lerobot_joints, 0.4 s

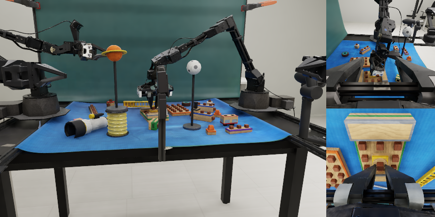R joints 2 30 -2 -17 61 -89, 35 2 50, 26 4 -97, -18 98 0, 12. L joints 0 -53 71 -2 -15 -1, -1 185 287, 0 -100 -5, -100 -1 4, 56. Camera -979 107 274, 96 -14 -22, -15 -99 0
{"right_j1.pos": 2.5, "right_j2.pos": 30.4, "right_j3.pos": -1.9, "right_j4.pos": -17.3, "right_j5.pos": 60.9, "right_j6.pos": -89.4, "right_grip.pos": 22, "left_j1.pos": -0.5, "left_j2.pos": -53.2, "left_j3.pos": 71.4, "left_j4.pos": -2.3, "left_j5.pos": -15.4, "left_j6.pos": -0.6, "left_grip.pos": 100}

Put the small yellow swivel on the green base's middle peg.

{"right_j1.pos": 2.5, "right_j2.pos": 30.8, "right_j3.pos": -1.7, "right_j4.pos": -17.6, "right_j5.pos": 60.0, "right_j6.pos": -89.0, "right_grip.pos": 0, "left_j1.pos": -0.5, "left_j2.pos": -53.2, "left_j3.pos": 71.4, "left_j4.pos": -2.3, "left_j5.pos": -15.4, "left_j6.pos": -0.6, "left_grip.pos": 100}
